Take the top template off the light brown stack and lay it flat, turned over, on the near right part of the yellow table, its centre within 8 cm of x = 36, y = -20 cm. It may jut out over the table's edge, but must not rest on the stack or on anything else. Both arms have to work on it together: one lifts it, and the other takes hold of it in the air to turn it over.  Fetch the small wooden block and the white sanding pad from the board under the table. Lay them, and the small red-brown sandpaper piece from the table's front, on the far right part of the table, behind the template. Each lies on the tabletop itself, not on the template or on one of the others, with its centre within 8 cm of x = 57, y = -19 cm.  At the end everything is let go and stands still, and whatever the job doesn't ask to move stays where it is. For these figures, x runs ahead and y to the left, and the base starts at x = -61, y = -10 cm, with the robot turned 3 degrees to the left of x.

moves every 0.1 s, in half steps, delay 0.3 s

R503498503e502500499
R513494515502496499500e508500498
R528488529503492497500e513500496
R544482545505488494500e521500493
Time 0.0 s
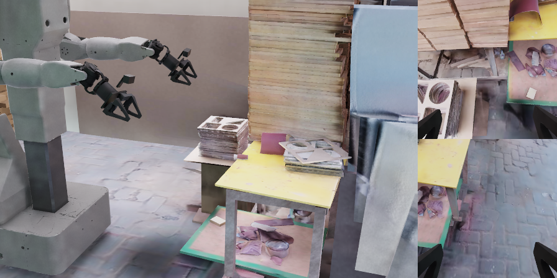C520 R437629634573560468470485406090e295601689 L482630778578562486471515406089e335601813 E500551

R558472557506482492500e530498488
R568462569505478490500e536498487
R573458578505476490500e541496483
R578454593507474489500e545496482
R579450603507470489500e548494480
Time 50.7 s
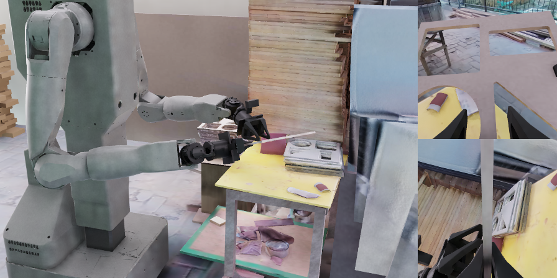C520 R534646622588502547517592464006e378659602 L546650641546524414411506455039e433656750 E500551

L466464559
L452490587503494503500
L466520570506492505500
L451546564507492510500
L458536545505494509500
R494504506485504492494 L455530563504492507500
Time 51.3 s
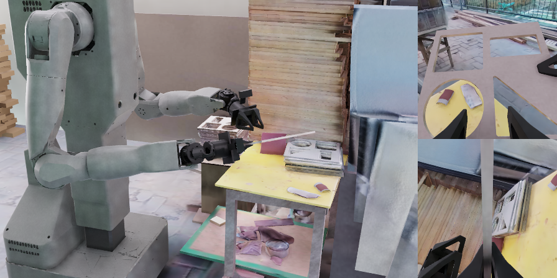C520 R534646622588502547518592464006e378659602 L540645653548525416412507452039e426655758 E500551

R494502506485504492494 L465532555506492506500
R487502512478504490494 L459534568506490506500
R490506509485502492494 L459532551506492506500
R487504511473506488494 L453538563506492506500
R492504509481504492494 L462534552504494507500
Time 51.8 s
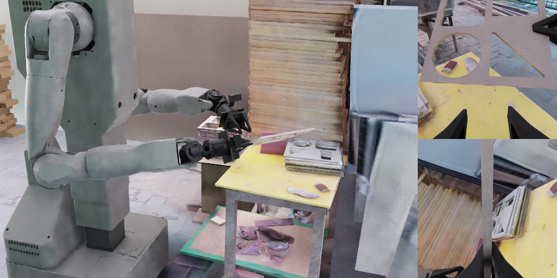C520 R534646623590501544521586454006e377659601 L531652666551532420415504447039e412653767 E500551

R485504513473506488494 L459534568506490506500
R492504507481504492494 L463532554506492506500
R485502513469506487494 L452534561504492507500
R490504507479506492494 L461532555504492507500
R485500511467508488494 L455538569506490506500
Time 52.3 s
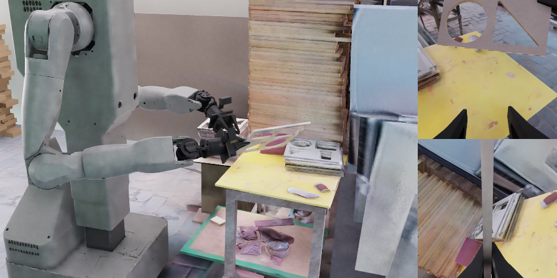C520 R532646626592501540527572437006e373658598 L521659680555538426419502441039e398649775 E500551

R490504507477506493494 L459532551504494507500
R485502518465506488494 L454546567507490508500
R481504514448512483494 L445566585509486510500
R474502523434514479494 L449588590510484512500
R474502523434514479494 L448610580511486513500
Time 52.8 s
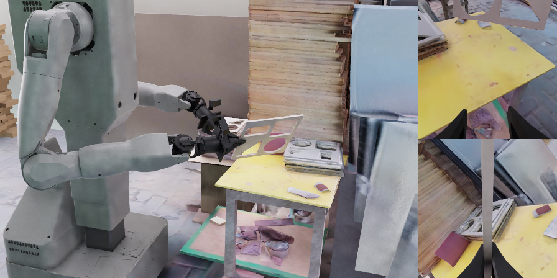C520 R529646628594502535529551419006e370657594 L512666694558544431423500436039e383642781 E500551

R475500521433516481494 L467626561511490513500
R475500521432516484494 L485630551510492512500
R476498522428514485494 L501638542510492512500
R479496521428514485494 L507640536509492510500
R480504517429516487494 L512642530509492510500
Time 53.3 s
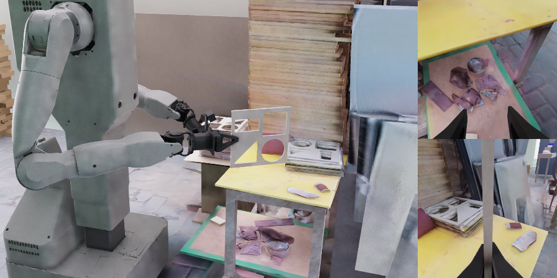C520 R522647636598503521521490403006e367655587 L502692712559555441430499428039e373637783 E500551

R480514517429516487494 L512640530509490510500
R479530519428516491494 L513636534509494510506
R480542517429516493494 L513632534507496508506
R483554514431516495494 L514626538509504508523
R483560514434516496494 L513620540509510510520
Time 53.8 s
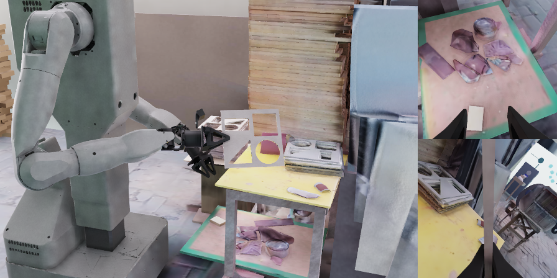C520 R515650643600503508508432427006e369652581 L502726720557565450435499424042e379643778 E500551

R485562513436516497494 L515616541509514510530
R487562512439514499494 L519612546511514507520
R489558512444512501494e516512518 L519566532507506502511
R492550513449512499494e510516530 L514520512
R490542516472512498494 L509496495
